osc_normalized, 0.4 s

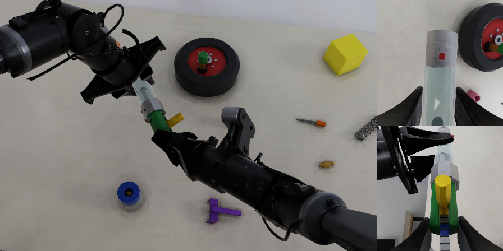R 283 15 164, 47 83 -29, 11 -38 -92, 27. L 404 85 146, 31 -26 -91, 53 -75 40, 30. Camera 10 -61 722, 48 7 -87, 14 -99 0

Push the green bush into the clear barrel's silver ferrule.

[0.003, -0.016, -0.013, -0.004, 0.020, 0.001, 1.00, -0.006, -0.009, 0.000, 0.000, 0.000, 0.000, 1.00]
